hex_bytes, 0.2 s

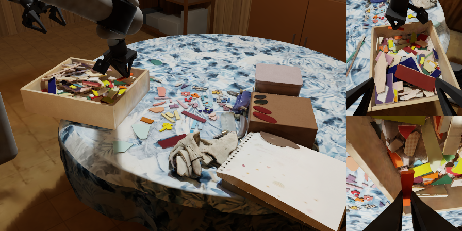R -161 496 1062, 15 97 20, -80 0 60, 11. L -411 354 1143, 71 61 -36, -45 1 -89, 89. Camera 605, 1 53 85, 100 -1 0

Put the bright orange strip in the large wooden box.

82983A9098097EA805FFF800800800800800800022
